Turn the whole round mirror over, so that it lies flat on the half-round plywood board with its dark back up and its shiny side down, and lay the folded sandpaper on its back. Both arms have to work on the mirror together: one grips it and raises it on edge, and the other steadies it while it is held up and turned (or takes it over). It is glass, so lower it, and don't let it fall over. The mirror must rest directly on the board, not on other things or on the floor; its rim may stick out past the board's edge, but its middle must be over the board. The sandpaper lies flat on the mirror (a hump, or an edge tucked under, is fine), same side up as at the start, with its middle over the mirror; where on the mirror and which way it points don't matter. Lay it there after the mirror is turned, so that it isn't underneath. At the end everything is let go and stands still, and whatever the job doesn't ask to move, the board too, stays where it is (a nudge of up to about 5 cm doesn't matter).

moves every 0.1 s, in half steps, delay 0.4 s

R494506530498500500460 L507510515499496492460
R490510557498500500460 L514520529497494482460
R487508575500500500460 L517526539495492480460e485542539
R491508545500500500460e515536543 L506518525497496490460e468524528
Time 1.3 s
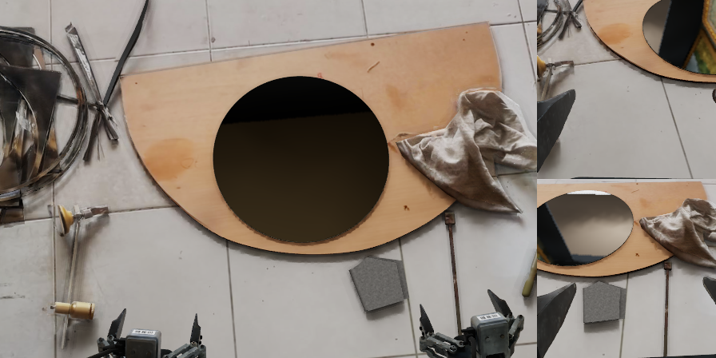C572 R568781294486560579598497520102e600702153 L462779287507559580600499493102e448702143

R491508545500500500460e517534547 L510516523499498490463
R488514557496498500460 L514524527497494482474
R485512575498498500467 L518528535495492480488e493536536
R491506547500500500481 L506518523497494490500e478520526
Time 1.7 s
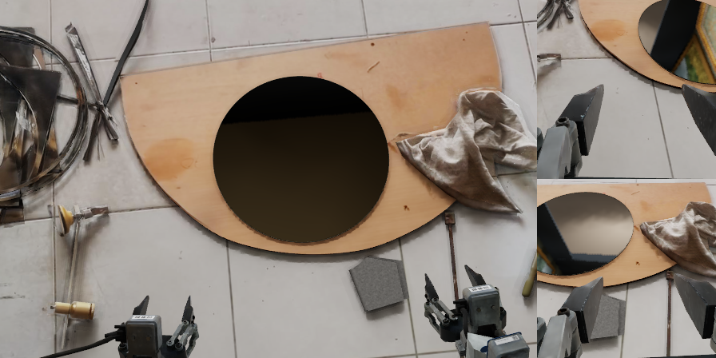C572 R566782304486561578598497520055e600711160 L464782292510560579599488497056e447708147

R491512543498500500495 L509518521497496490500
R488518555e511532565 L514524523495494482500
R487514573498498500500e514538579 L516526531497492480500
R493512544 L505518520499496488500e480514525
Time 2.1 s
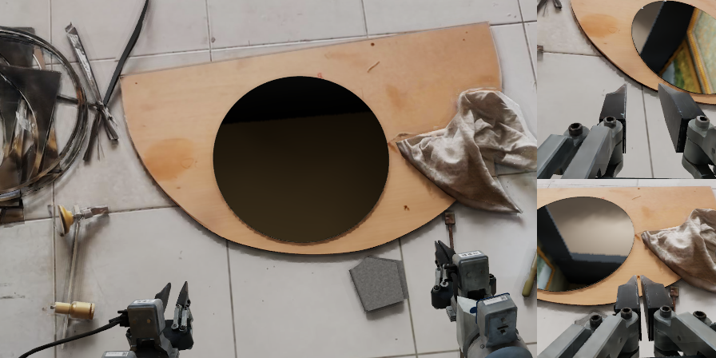C572 R564784315486562577598497520002e601719171 L467786297513561578597477502025e446713153

R493512544 L505520518497496488500e472512526
R488522555496500500500 L510526523495494484500
R485520573e502528580 L516530527495492480500
R491512545e514512555 L509518517497496488500
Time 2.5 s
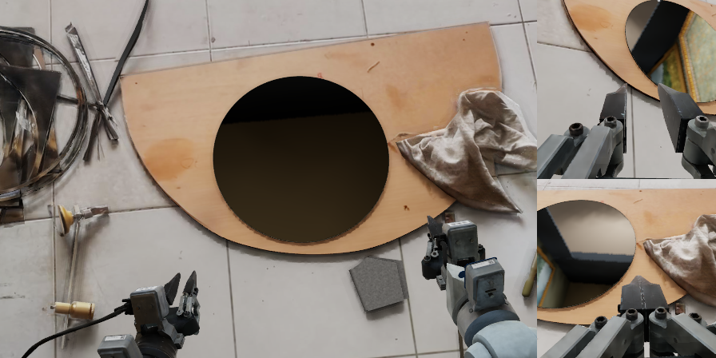C572 R562787326485563576598497521000e602725183 L470790302517560578594465506025e447718158

R495516542498498498500 L503520516497496490500e482510523
R490524555 L508524523497494484500e480514529
R487522571496500500500 L510530525495492482500
R491516541e506506555 L507520515497496488500
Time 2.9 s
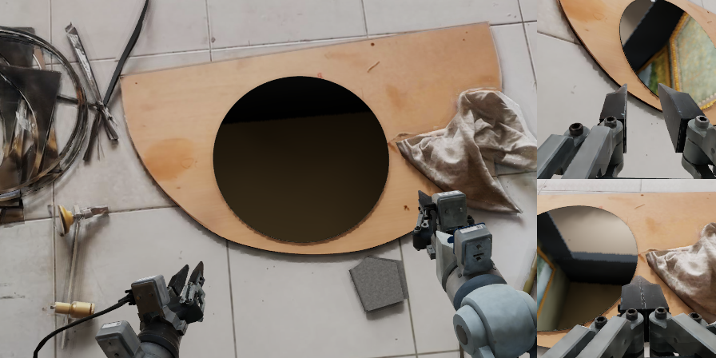C572 R560790337485564575598498521000e601730194 L472795306521560577589455511025e445721163

R491516541e512502555 L507520515497496488500e491510519
R492526556496498498500 L507526519497492484500e490512525
R489528569 L511532521495492482500
R495518544 L509522511497496488500
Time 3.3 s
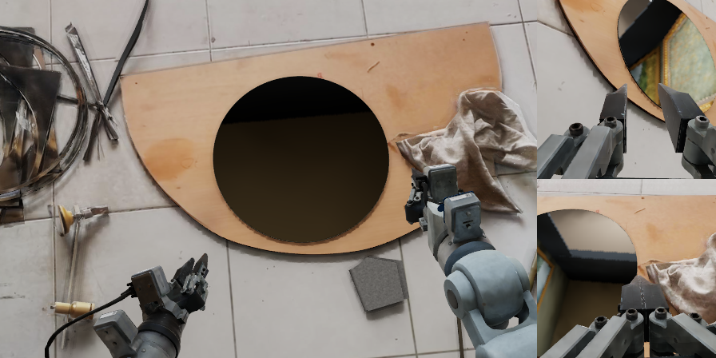C572 R558793346485566574598498521000e600732204 L474799309524560576583447516025e444724167

R495524538496500500500e504496552 L505520512497496488500
R490530551e501494570 L507526517495494482500e492510526
R493530570496498498500 L507532519495492480500e490512531
R497524540 L503522510497496490500
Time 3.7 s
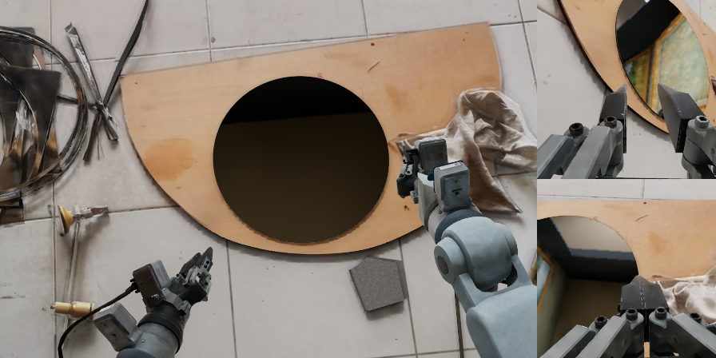C572 R556797358485567573598498522000e600733218 L476803313528558576575437521025e444726172

R495526538 L508524507497496490500
R491538547496498500500 L511526513497494484500
R490540561494498500500e484484583 L509532515495492480500e496510530
R501526538e498484558 L501522510497494488500e482504523
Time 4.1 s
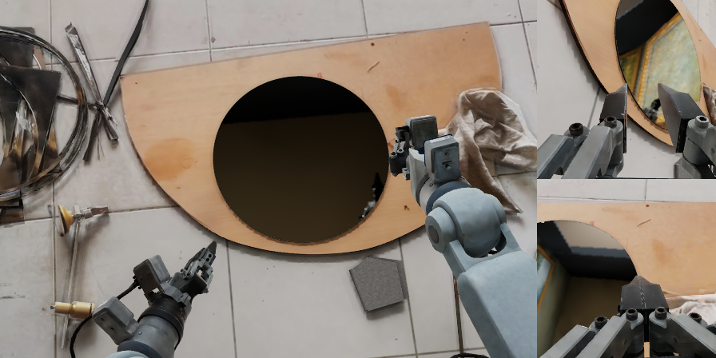C572 R554802368484569571597499522000e598733231 L477808316531557576566429525025e444728177

R503532536496500496500 L504524506497496490500
R499546544494500498500 L509528509495494482500
R492550554494500500500 L509534511495494480500
R502534532 L499522508497496490500
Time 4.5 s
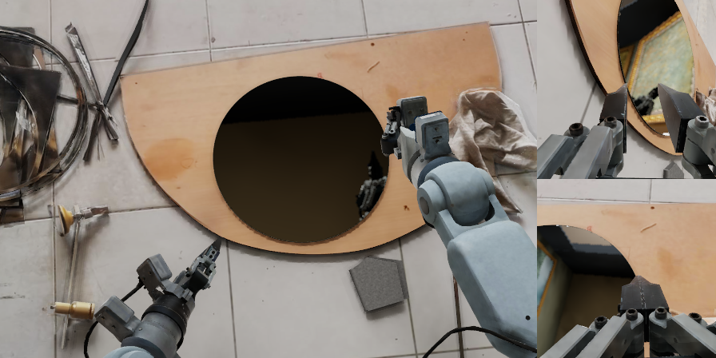C572 R552807377483570569597500524000e595731242 L479812318534555576556423530025e444730180

R507536521494500498500e489480545 L500524506497494490500e488504521
R500540522e484476551 L503524508497492484500e488504525
R500534526496498498500 L506530504495496486500
R501534516 L506526502495496488500
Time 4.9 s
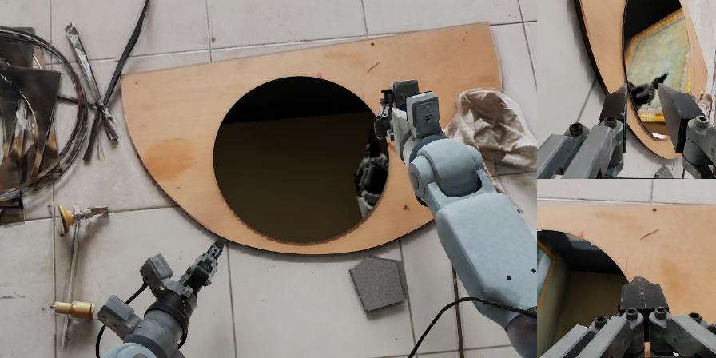C572 R551815386484572567597500524000e590728254 L481817319538552576547418533025e444732185

R507520511 L504514504499498492500
R506518506 L502514502499498492500
R502518506498500498500 L500516504497496492500e489502517
R500518506 L502516504497496492500e487502517
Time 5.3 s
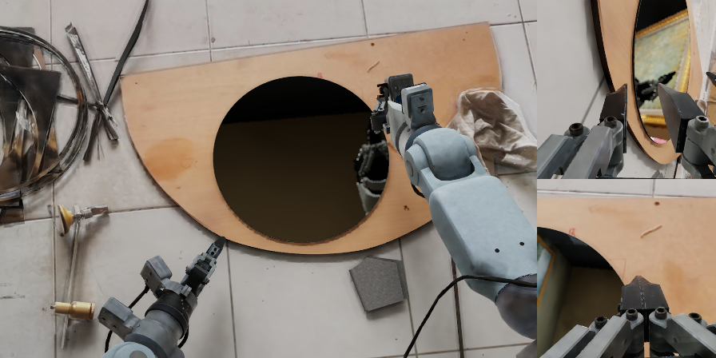C572 R550821391483574565597500525000e586724262 L481821321540550577537415537025e443733188

R500516506 L504516502499498492500
R504516506496500500500 L504516502499498492500
R502516506e484480527 L504516500497496492500
R503512508 L504512502499496492500
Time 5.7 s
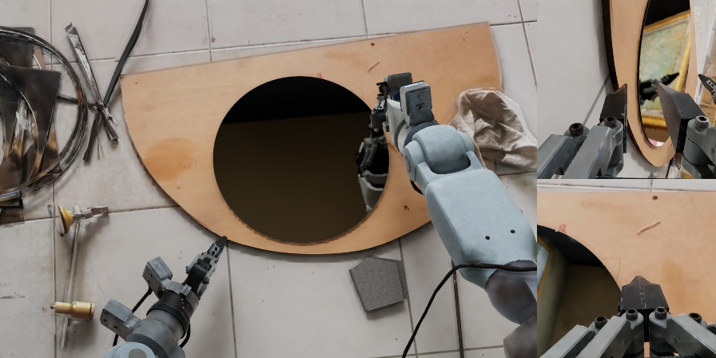C572 R551825393484574565597500524000e582722267 L482824321541549577530413539025e444734191

R504510500 L502508502e491500511
R504506498 L498504502e487498509
hold
hold
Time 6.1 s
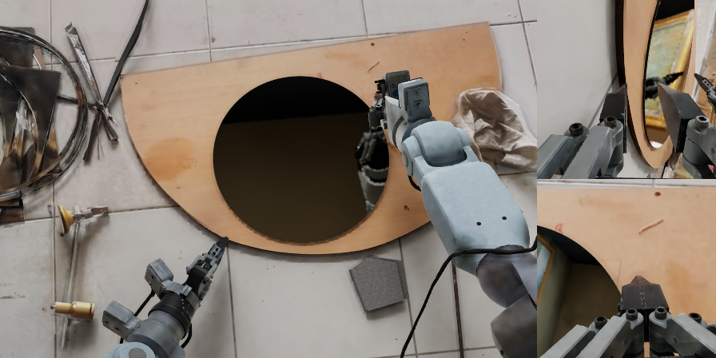C572 R550827394483575564597501524000e578719271 L483827322542547577524412541025e444734193

hold
hold
hold
hold
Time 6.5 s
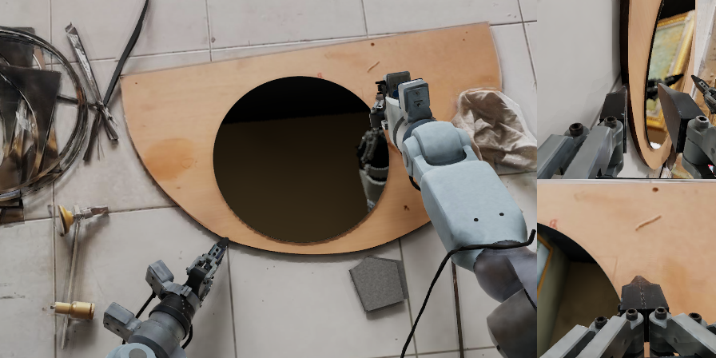C572 R551828394484576563597500524000e577718273 L483827322542547578523412541025e443734195

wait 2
R497506492498498498500 L504508500
R493510483 L510514503
R491512481 L512516501
R497512486 L510510501
R501510490498498500500 L506510500e489500513
R503510490 L506512504e489500517
R505510490 L504512502
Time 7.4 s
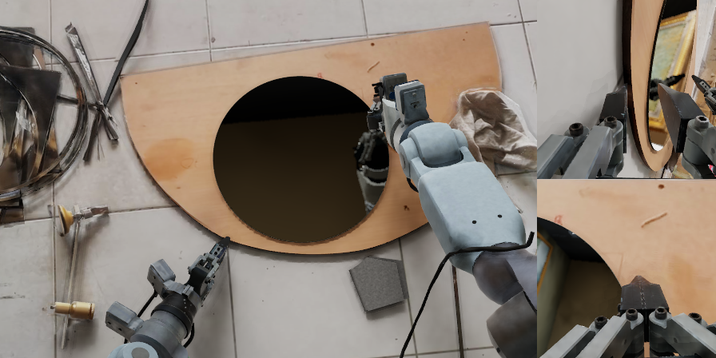C572 R549829393484576563597500525000e577719272 L484829322542547578523412541025e443734196

R505510490 L500510498
R507512486498502498500 L500510494
R507510490 L500508494
R505506492 L500508494
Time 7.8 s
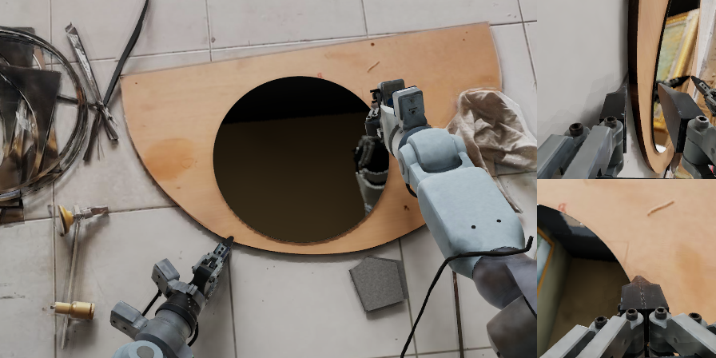C572 R549831391483577562596500526000e577720271 L485831323542547578523412541025e442735198

R505506492 L500508494
R504508494e506496504 L500508494
R504508494e506496504 L500508494
R507508492 L500508494
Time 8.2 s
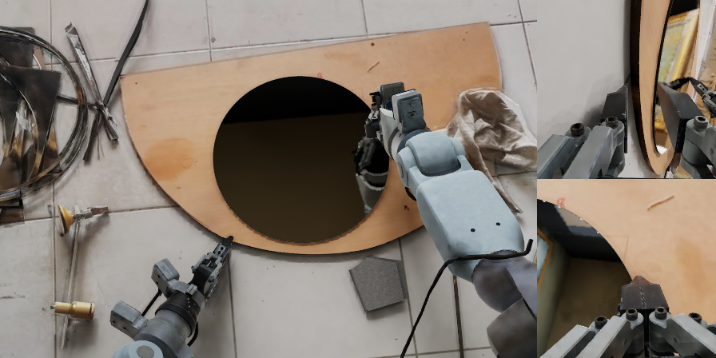C572 R549831390484577562597499526000e577720271 L485831323542546578522411540024e442735199

R505506492 L500508494
R505506492 L500506494
R504506494 L500506494
R504506494 L500506494
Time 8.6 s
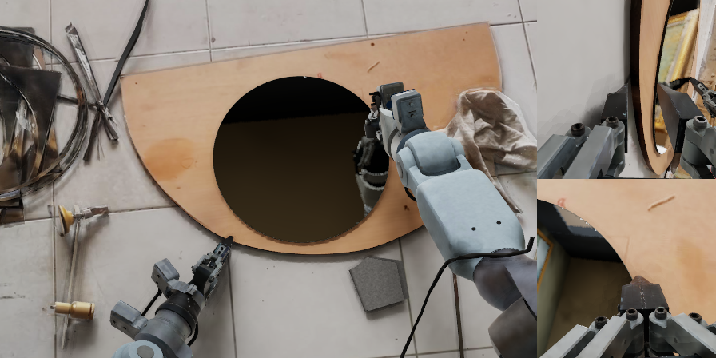C572 R549831390484577562597499526000e578720271 L485831323542546578522411540023e442735199

R504506494 L500506494
R504506496 L500506494
R504506496 L500506494
R504506494 L500506494
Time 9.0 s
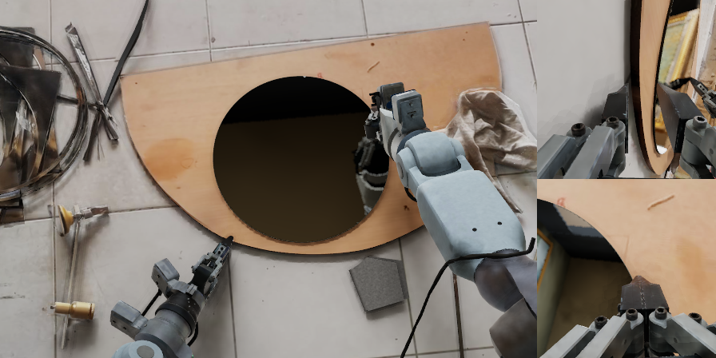C572 R549831390484577562597499526000e578720271 L485831323542546578522411540023e442735199

R504506494 L500506494
R496504494498498500500 L502502498
R488500493 L504498500
R481500491498496500500 L504500498
R475500488 L504500498
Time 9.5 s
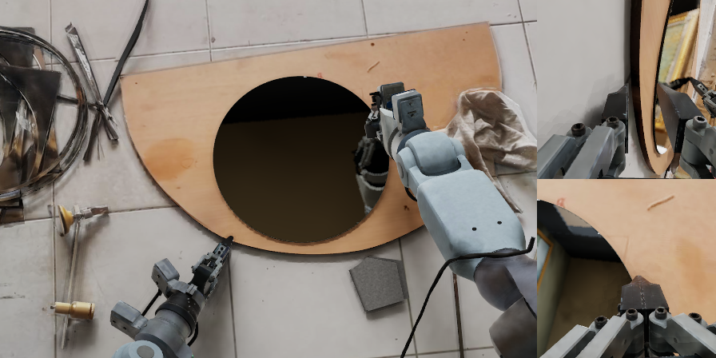C572 R549831390484577562597499526000e578720271 L485831323542546578522411540023e442735199

R467500488500494502500
R461500485500494502500 Le486496503
R455500483498492502500 Le482496503
R451500480498492502500 L502500496
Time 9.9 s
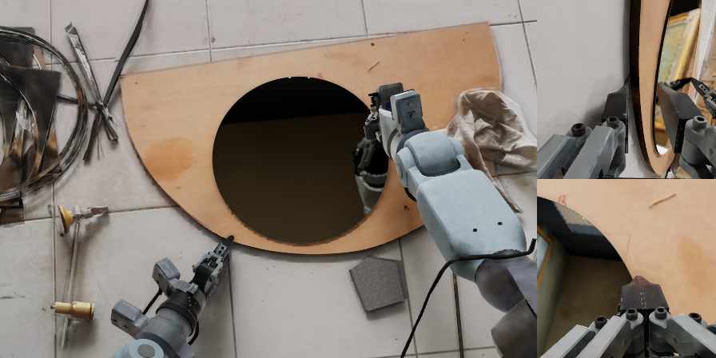C572 R549832389484577562596499526000e579720271 L485831323542547578523412541023e442735199

R449500480500490502500
R449500480500490502500
R461500485498492502500
R465500485498492502500e508496503
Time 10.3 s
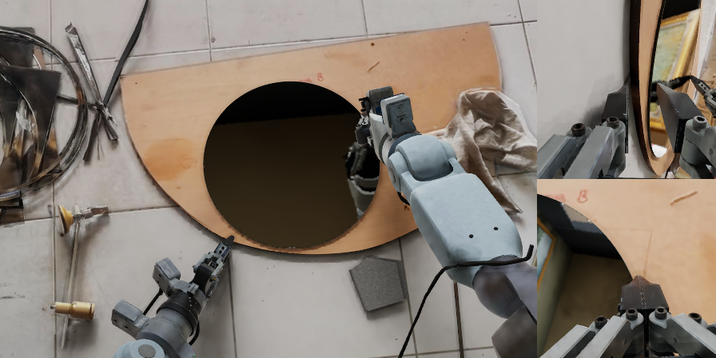C572 R544832387482578561595499530000e579721269 L485831323542547578523412541023e441734200

R465500483498490502500e510496505
R469500486500488500500
R475500488500492502500 Le486496505
R475500488500494502500 Le486496505
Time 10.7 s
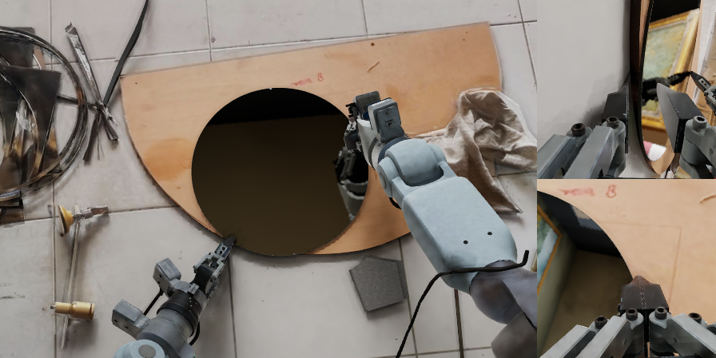C572 R538832384479578559594499534000e579722268 L485831323542547578523412541023e440734200

R473500488500494502500
R473500488498492502500
R473500488498492502500
R475500488498494502500
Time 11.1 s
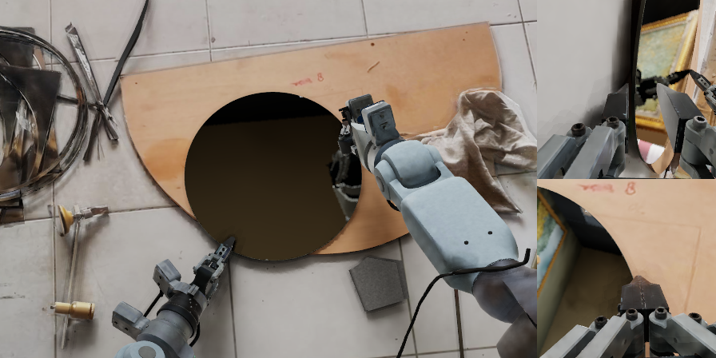C572 R535832382477578558592499539000e581721268 L485831323542547578522411541023e439734200

R475500490
R477500490
R477500490
R476500492
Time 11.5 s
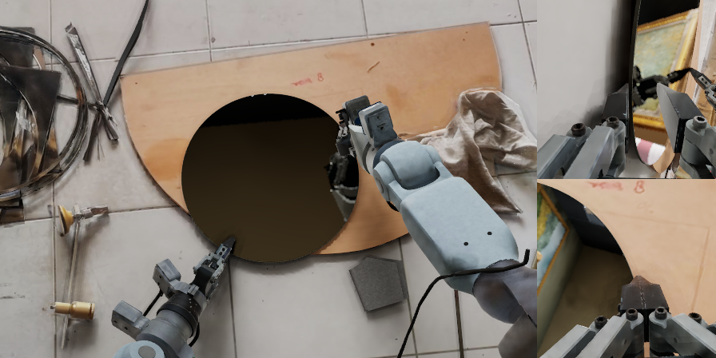C572 R533832382475578557591498541000e581721268 L485831323543547578523412541023e439734200

R478500492
R480500493
R480500493
R480500493
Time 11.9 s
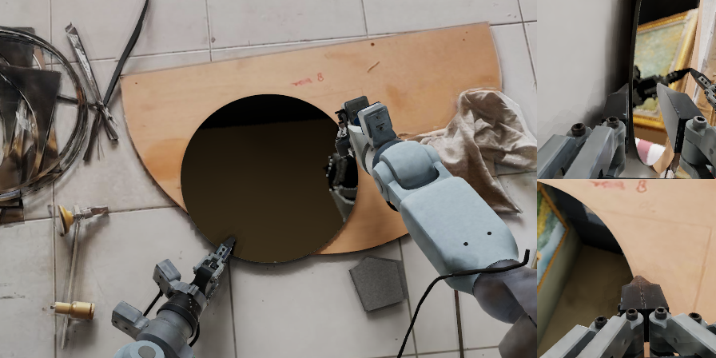C572 R533832381475578557591498542000e581721268 L485831323543547578523412541023e439734200

R480500493
R480500493
R482500493
R482500495
R482500495
R482500495
R482500495
R482500495
R482500495 L502500506
R482500495 L503498510
R482500495 L503498508500500500477
R482500495 L504498506500500500478
R484500495 L506494506500500498485
R484500495 L506494506500500498485
R484500495 L506492506502500500485
R497474486 L506490506
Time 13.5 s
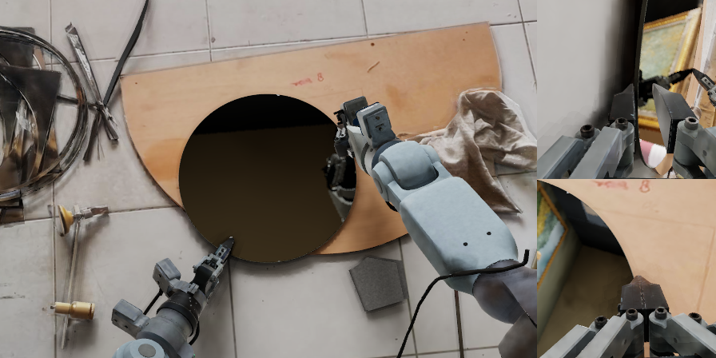C572 R533832381475578557591498542000e581721268 L485832323542548577523412542016e439734201

R510448477 L506490506
R501452488 L506490506
R494438498508500503500 L504482502
R497426488506500502500 L502474500
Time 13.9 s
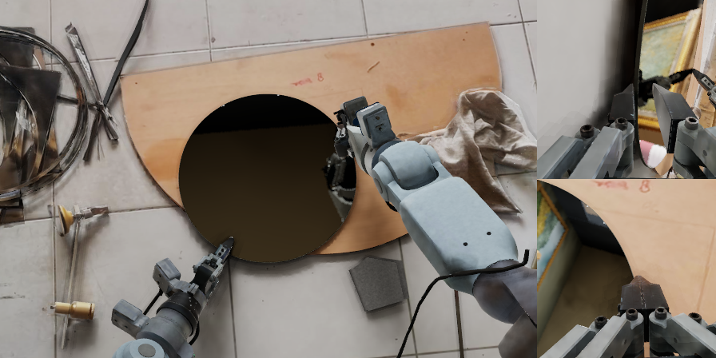C572 R533831380475579556591499542000e582722267 L485832323542548577523412542016e439734201

R503444492e549492485 L500478502
R492438493506500502500e543490487 L498464502
R489428481 L496446502
R486420471506498500540 L496420502
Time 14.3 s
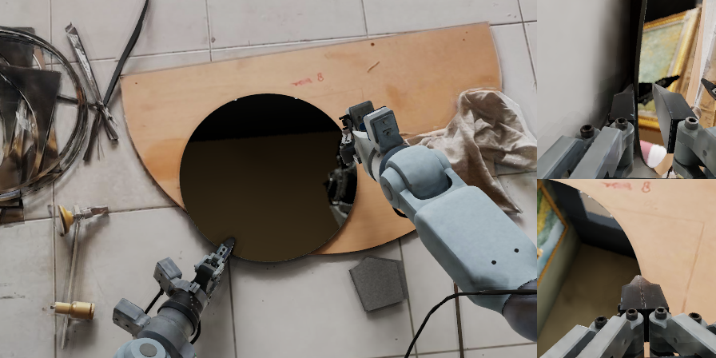C572 R535824374475579555590499543000e593723261 L486831323542548577524412542016e438734200

R482418473506500502540 L496406502502500498488
R478418470504500502534 L496390500504500498489
R476418470504500502515e541484489 L496380498504500498490
R476418470506500502500e542478497 L498374498498500500492
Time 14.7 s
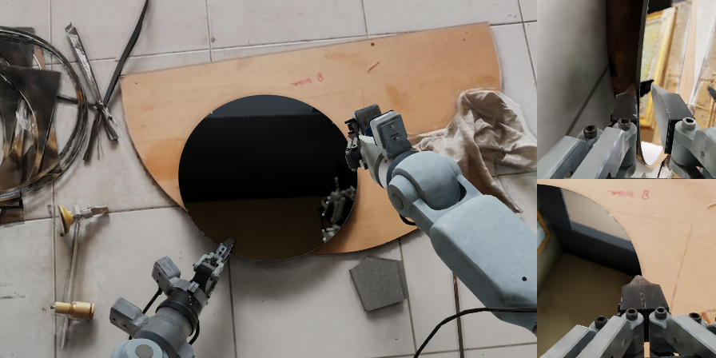C572 R535814369475579556590498543004e603722256 L485824322542549577524413542013e435732195

R474422468506498500500 L498370502494500504494
R468424468 L501372510485500511495
R468426466 L505380512477500514500
R470424468e524482506 L510386523475502516500
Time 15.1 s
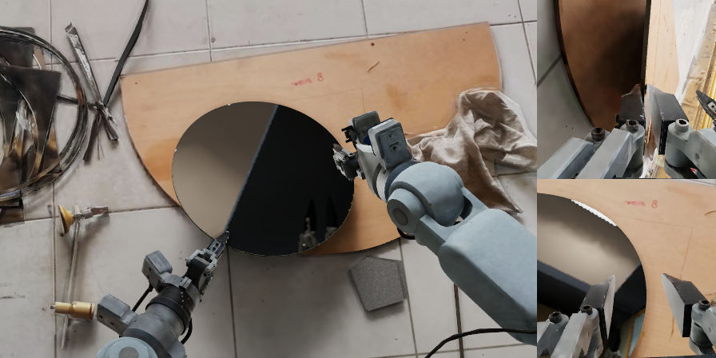C572 R533802362475579556591499542041e609722251 L484808321542549576524413543007e430727187

R468424468e525476516 L512390529477504516500e511528577
R466426469506498498500 L503402542479510517496e506528607
R462428467506498500500 L496414552479516513496
R458430465 L489428563483522515497
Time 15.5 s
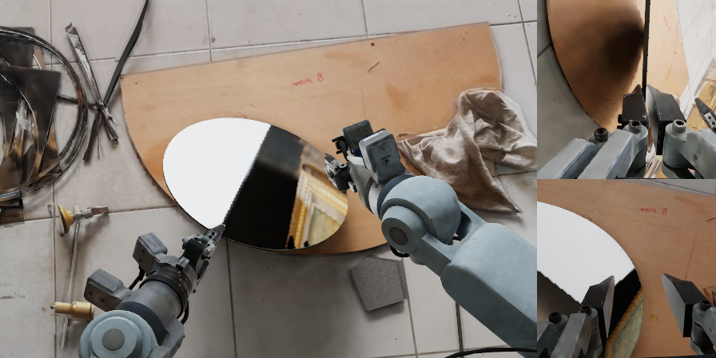C572 R528789352475579556591498542042e614720248 L484786319536567565531426559005e425725187

R460430469e504482528 L487442567485526515497
R458432469e498484532 L491454566487528515498
R460434471 L493460566487528515498e468448642
R471454484 L497472546493516510498e459448595
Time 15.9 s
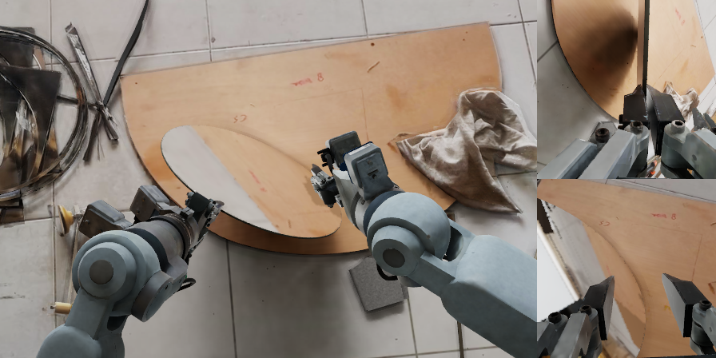C572 R521777344476578557590497543042e616718250 L484771325532582547545443569004e425728209

R467456484504500500500e492488531 L501474546493516512498
R466450477e485484541 L514470551489524513498
R465454483 L515474543493518508498e486444585
R463458483 L509476545495516510498e478426585
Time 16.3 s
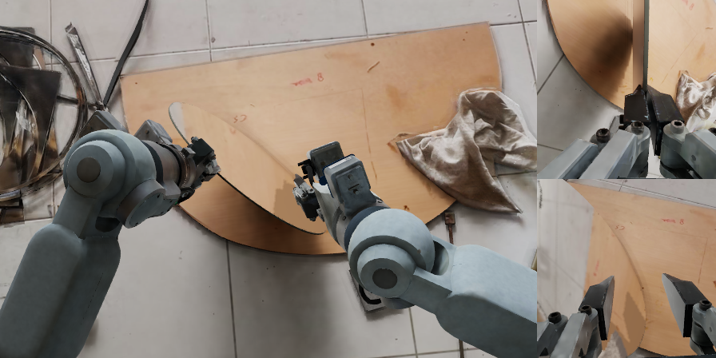C572 R514767337476578558590497543042e615716255 L482763335531590531563456564003e421723236

R459454479e473488540 L510472551491524517498
R461460485504498502500e487474547 L507472545495516512498
R464462493506500500500 L503472546495514514498e503416576
R455464485 L507476547491520519498e511388595
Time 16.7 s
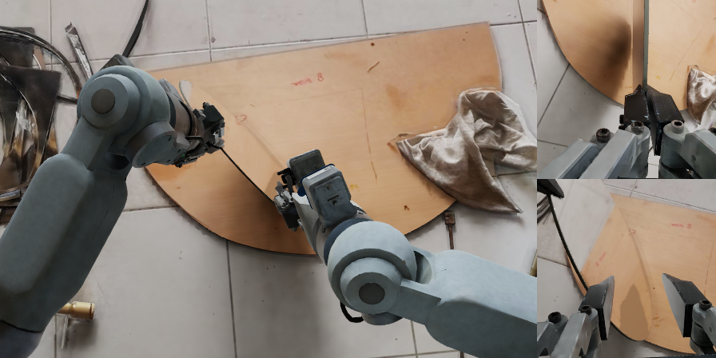C572 R509760332477578558590495543042e612715260 L484760342527594520575466557003e419712254

R457468487e471482544 L505472544497514514498
R456478497504500500500e468470554 L489478539497508516498
R451480507506500496500 L486486531491506517498e526420556
R454486499 L492482529495504514498e523432546
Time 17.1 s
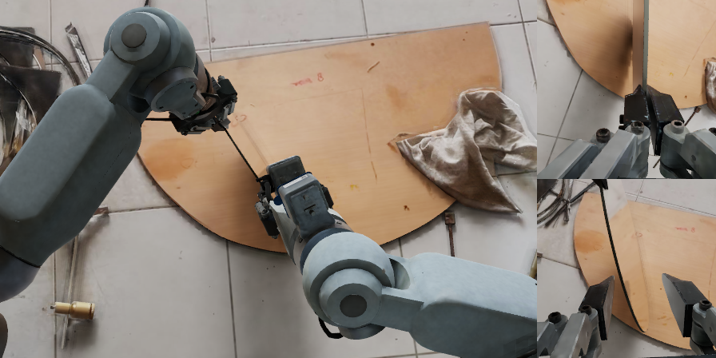C572 R503755329477578559590494542042e608714265 L486757348521597511584477550003e418699268

R479498511e483472537 L474482522502502506498
R489506519e495460542 L465492508
R490504523 L468494504
R491504517504502498500 L478492502e478478494
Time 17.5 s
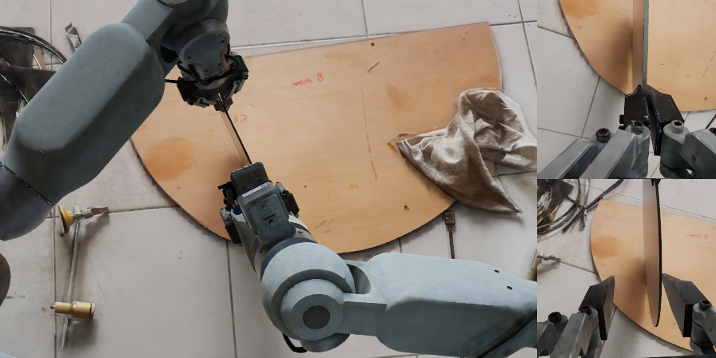C572 R490751325476577560590494543042e598711274 L485755355508600503590492542003e423682282

R491502513e494466532 L488490501e480474497
R493500512e497456538 L488488505
R497496516 L489488507
R497500512 L494490506
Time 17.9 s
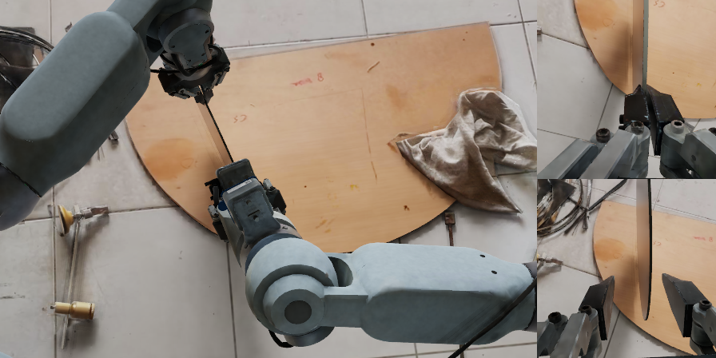C572 R487753327477577560590493543042e595707279 L478754356505600502591495542003e421678282

R495500510e497476520 L494490506
R495498512e496470524 L494488506e488480497
R497494512 L498488504e490480499
R501494508 L502488506
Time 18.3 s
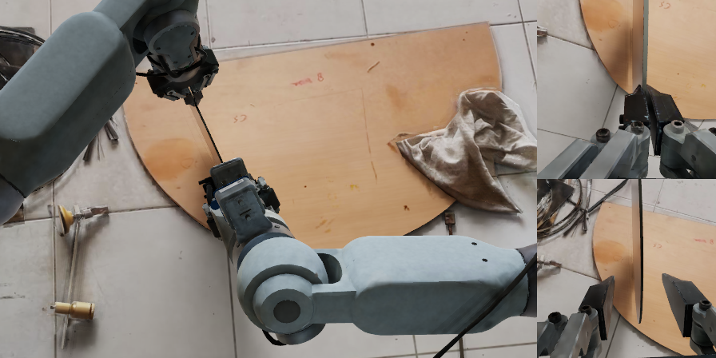C572 R486754328477576561590493543042e594703283 L475754356505600502591495542003e418676282

R502494504 L506490506
R502492506 L508490507
R502492506 L508490507
R502492506 L508490507
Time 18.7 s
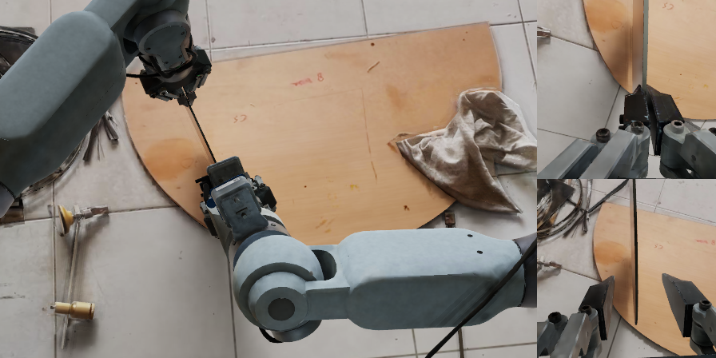C572 R485755329477576561590493543042e593700286 L472754355505600502591495542003e417674281

R502494504 L506490504
R502496502 L504494502
L502496502
hold
hold
